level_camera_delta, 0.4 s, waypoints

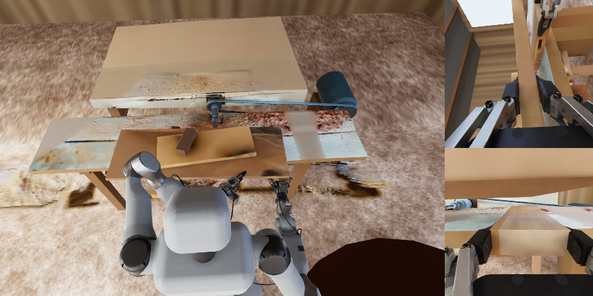R 303 1155 676, 1 -13 99, 100 0 -1, 80. L 110 1108 613, 71 -1 71, 0 100 1, 21. Camera 1177, 0 82 57, 100 0 0

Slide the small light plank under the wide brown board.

R464498501501500501459 L500500500500500500479
